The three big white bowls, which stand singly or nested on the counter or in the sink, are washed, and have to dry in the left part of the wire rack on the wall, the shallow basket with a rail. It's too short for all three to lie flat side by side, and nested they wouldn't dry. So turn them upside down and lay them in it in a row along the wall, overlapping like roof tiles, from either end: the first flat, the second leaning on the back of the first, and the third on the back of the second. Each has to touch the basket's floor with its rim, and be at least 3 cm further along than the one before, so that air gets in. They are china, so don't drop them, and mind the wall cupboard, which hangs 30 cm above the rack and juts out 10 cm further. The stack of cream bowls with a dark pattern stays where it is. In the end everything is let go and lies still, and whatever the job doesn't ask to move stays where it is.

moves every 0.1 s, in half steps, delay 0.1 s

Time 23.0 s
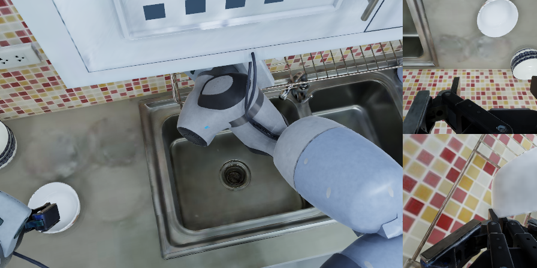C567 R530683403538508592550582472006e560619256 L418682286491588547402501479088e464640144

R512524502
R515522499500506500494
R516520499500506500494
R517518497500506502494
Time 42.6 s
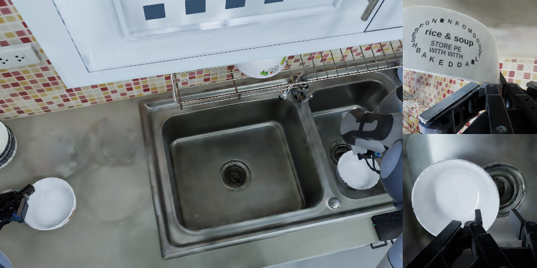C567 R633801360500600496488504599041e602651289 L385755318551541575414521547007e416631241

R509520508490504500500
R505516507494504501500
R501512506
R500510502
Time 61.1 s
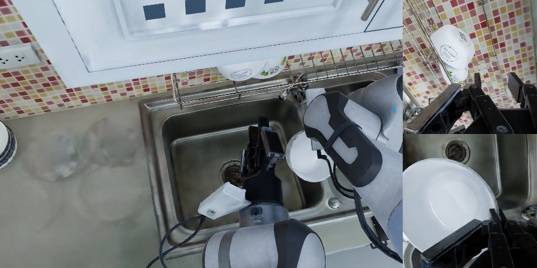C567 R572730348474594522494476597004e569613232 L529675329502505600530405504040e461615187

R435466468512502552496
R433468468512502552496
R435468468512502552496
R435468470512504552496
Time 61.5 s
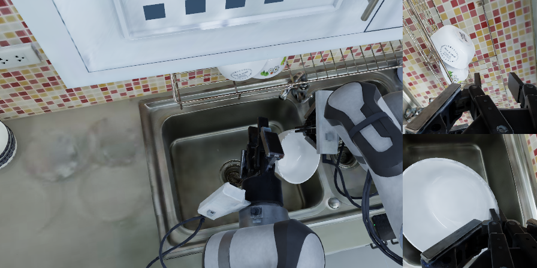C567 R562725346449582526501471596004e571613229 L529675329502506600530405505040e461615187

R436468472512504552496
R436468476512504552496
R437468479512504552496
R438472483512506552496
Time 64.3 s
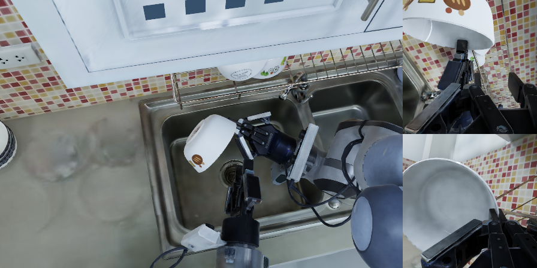C567 R516704344413463532540482590004e577624267 L524694314512504599526404501040e459617180

R493508505499506506496 L504506491
R495508503497506504496 L504500493
R497508504498506502496 L505498495
R497506504498506502496 L505498495
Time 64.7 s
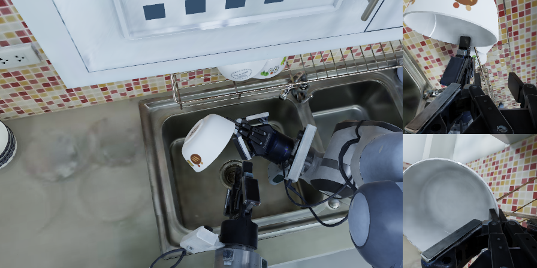C567 R515704344414461532541483590004e576625269 L523696313512504599526403501040e459617180

R498506502 L505498495
R498508498 L503498495
R501506496
R503504496
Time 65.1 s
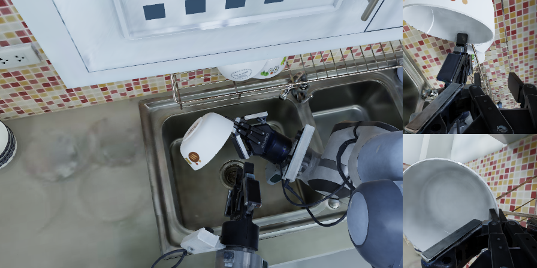C567 R514704345414460533542483589004e576625269 L524695312513503599526403500040e459617180

R503502496
R503500496
R502498498
hold
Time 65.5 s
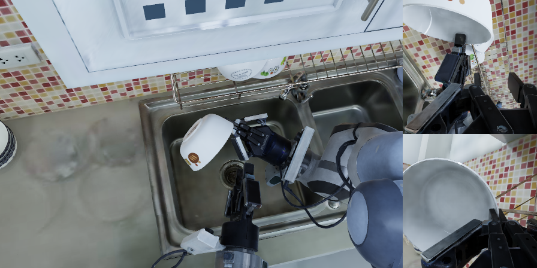C567 R514705344415460534543484589004e576625269 L524695312513503599526403499040e459617180

hold
hold
hold
hold
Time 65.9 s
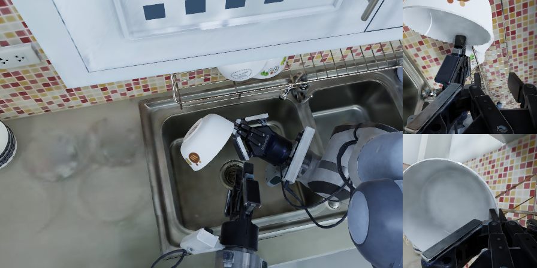C567 R514705344415460535543484589004e576625269 L524695312513503599526403499040e459617180

L494498529500500498500
L488494557
R500496498 L484494564499498496500
L482500574496496497500
L487502573495496497500
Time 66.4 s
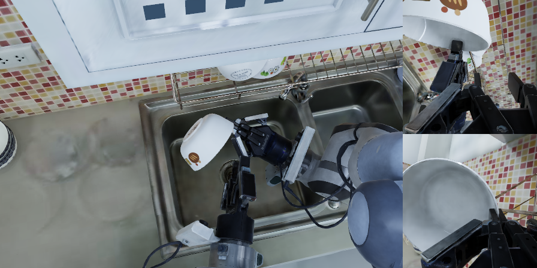C567 R514705344415461534543484589004e576625269 L521693317514501599525403497040e459616182

L492504568
L494504560
L495504552
L495504542
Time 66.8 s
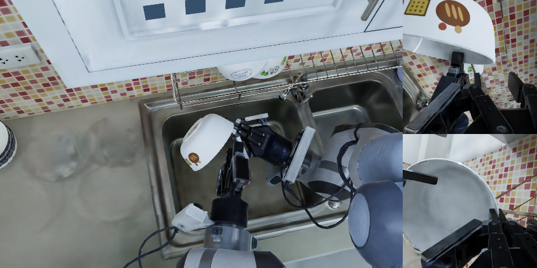C567 R514705344415461534543483589004e576625269 L519693324513502599525403498040e459615188

L495502536
L493502531
L492502529
L492502529
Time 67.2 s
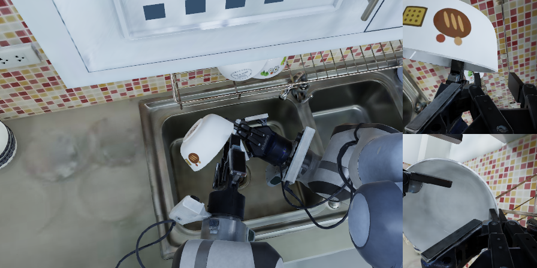C567 R514705344415461534543483589004e576625269 L517692327513502599525403498040e460614190

L492502529
L497504524
L500504520
L504506519
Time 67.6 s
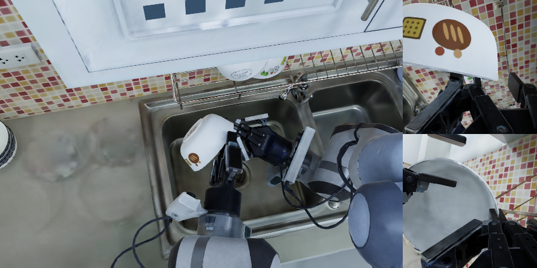C567 R514705344415461534543483589004e576625269 L516692329513501599525403498040e459614191

L505506517
L505506517496500499460
L505506517496500499460
L503506515496500499462
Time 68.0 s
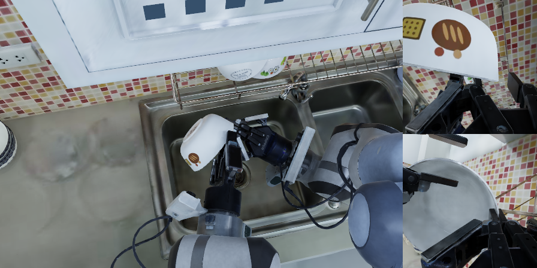C567 R514705344415461534543483589004e576625269 L516692329513501599525403498031e459614191

L504506511496500499477
L505502505498500500493
L502500502500500500494
R496498497 L500500500500500500494
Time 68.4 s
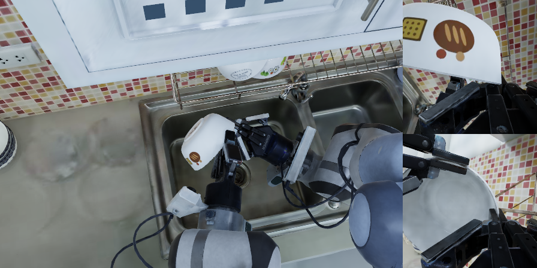C567 R515705344415461535544484589004e577625269 L516692331513503599524403500006e460614193

R495498497
R495498497
R495498497
R495498497
R495498497
R495498497
R495498497
R495498497
R495498497
R495498497
R495498497
R495498497
R495498497502498500536
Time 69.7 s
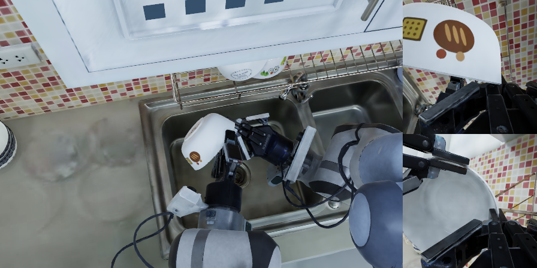C567 R515705344415461535544484589004e576625269 L516692331513503599524403500006e460614193

R495498497502498500536
R495498497502498500535
R500506500500500498523
R505508505501502496510 L503492496
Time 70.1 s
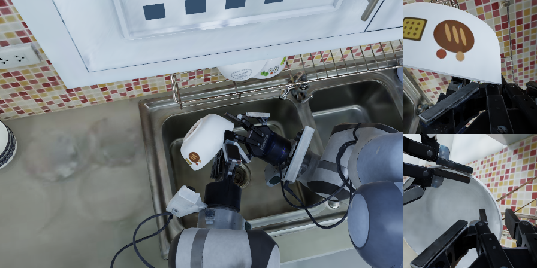C567 R513704343415460533542484589035e576625269 L516694331513504599524403501006e460614194

R509508506 L505492497
R509508506 L503492496
R509508506 L501494496
R507506506 L500494498
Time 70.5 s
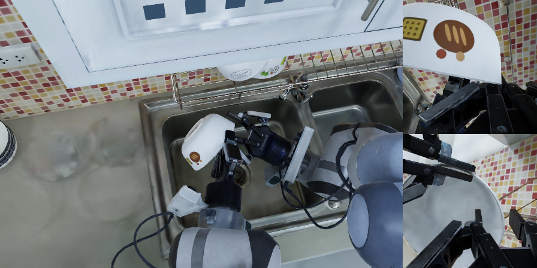C567 R514704344415460534543483589040e576625269 L516693331513504599524403501006e460614194

R505504503 L498494498
L498494498
L498494498
L498494498
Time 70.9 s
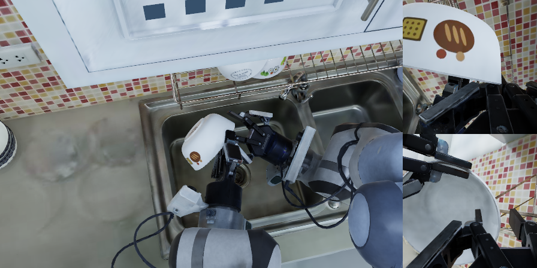C567 R515705344415461534544483588040e576625269 L516693331513504599524403501006e460614194

L498496498
R520510490 L498496498
R541520482 L499496496
R568528478 L499498496
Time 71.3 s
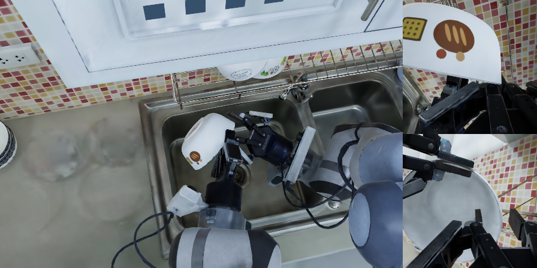C567 R515705343414462533542483589040e577625269 L516693331513503599524403500006e460614194

R587534475 L499498496
R578530478499504506500 L499498496
R582530480498504508500 L500478502506496501494
R581526484498502508500 L500458508510492502494
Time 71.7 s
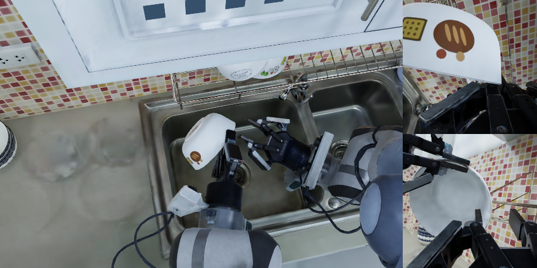C567 R527709341413464533542482589040e581625269 L517692331513503599524403500006e460614194

R572522489500502508500 L502452511510490502494
R577518496500502508500 L505436515513484505494
R580518498500500508500 L508422522515480505494
R576518500501500506500 L509420524515480505494
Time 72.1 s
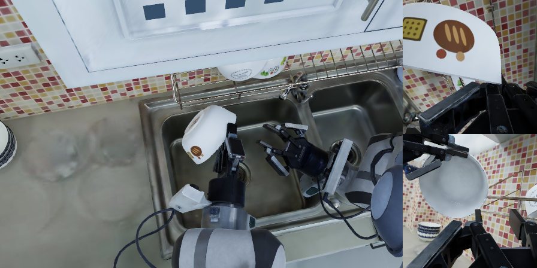C567 R538711338414464535543483589040e586627271 L517685333509496599524403494006e460614192

R582518501501500506500 L508424539515480505494
R585518502501498506500 L505430552513480505494
R580518500500498508500 L504444558511480504494
R582518501500498508500 L502468580507482504494
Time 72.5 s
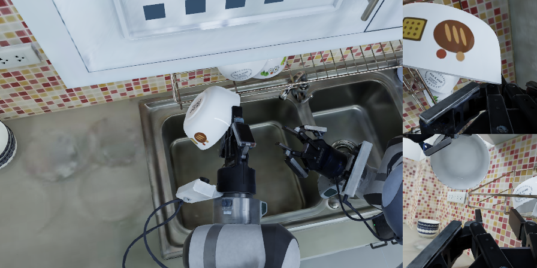C567 R550713338414464535543482588040e591630273 L518670336502484599527405484006e461614193

R584520501498498508500 L501490600504482503494
R578520500498498508500 L500508608499484504494
R555514501498498510500 L499522622497486504494
R530510502498496510500 L500530629497490504494
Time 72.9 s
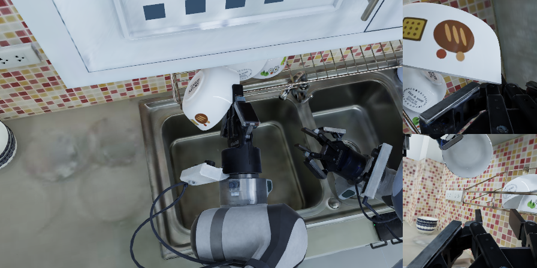C567 R562715338414464535544481588040e596633275 L518663345496478597529406480006e461614200

R510506502498496510500 L499534622495490503494
R500504502496496507500 L494542624495492503494
R498502502496496507500 L493548621495494503494
R496502501496496507500 L490550614495494503494
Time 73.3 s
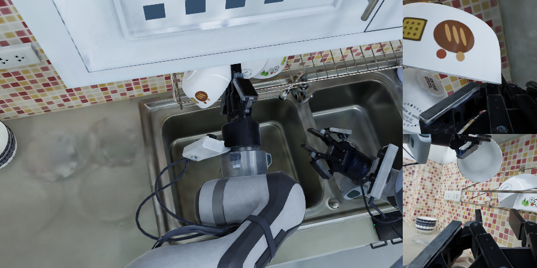C567 R565716338414463535544481588040e598635276 L517664358493476597530407479006e462615215

R498502502498496508500 L489546590493494503494
R498504502 L489546580493494503494
R498506502 L491540570493496503494
R498504502 L491538563495496503494
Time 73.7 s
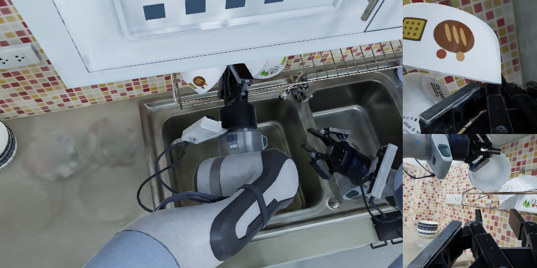C567 R565716338415461534543483589040e598636277 L516667368492476597530407480006e462617225

L490536559495496503494
R500496502 L490538555495496503494
R500494502 L491538551495496503494
R500494500 L490536549495496503494
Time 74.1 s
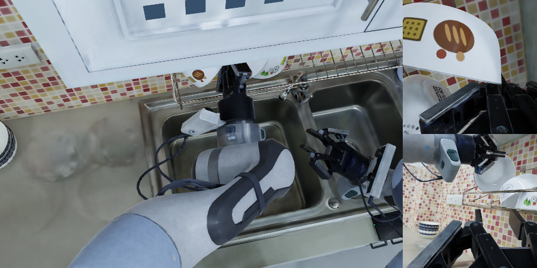C567 R565717338415460534543484589040e599637278 L516669373493476597530407479006e461618230

R500496500 L490536547495496503494
R500496500 L488536547495496503494
R500496500 L489534543495496503494
R500496500 L490532537495496503494
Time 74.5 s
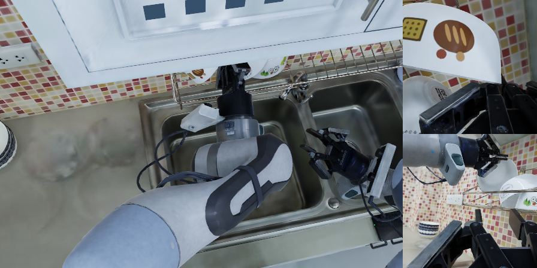C567 R565717338415460534543484589040e599637278 L515670376493476597530407479006e461619233

R500496500 L491530533495496503494
R500496500 L492528529495496503494
R500496500 L490528527495496503494
R500496500 L493526525495496503494
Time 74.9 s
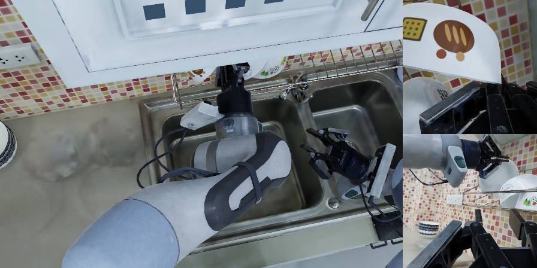C567 R565717338415460534543484589040e599637278 L515671377492477597530407480006e461620235

L496520518
L500510510
hold
L503494495
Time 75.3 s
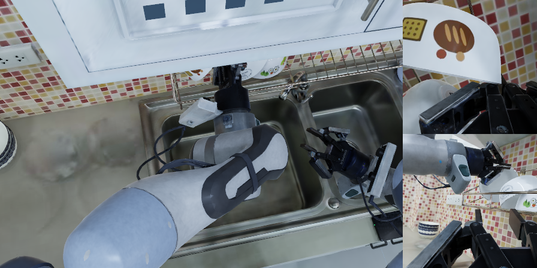C567 R565716338415460533543483589040e598636278 L514675381491479597531407482006e461622238

L502492492
L502494492
L500496492
L497496493
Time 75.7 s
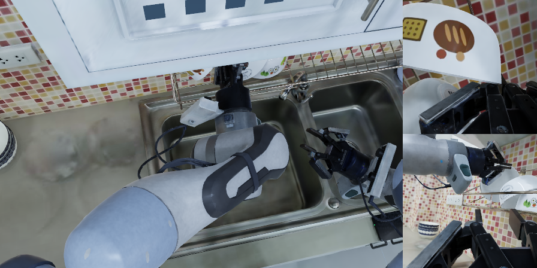C567 R565716338415460533543483589040e598636278 L515674381491478597531407482006e461622239

L495496493
L495496495
L495496493
L497498493
L497500493
